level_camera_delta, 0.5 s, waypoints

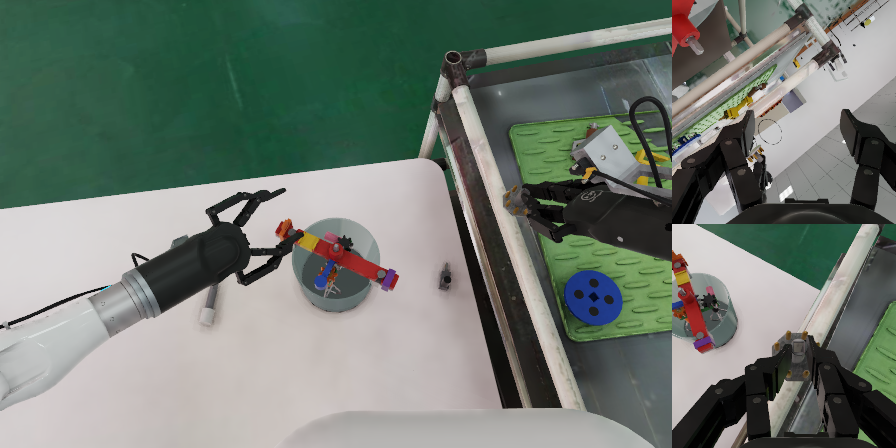R 269 673 335, -44 71 54, 77 -1 64, 13. L -70 744 340, 75 27 60, -35 -62 71, 69. Camera 1037, 0 92 40, 100 0 0

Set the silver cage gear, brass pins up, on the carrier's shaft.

R312522495500475500487 L501500500500500500501
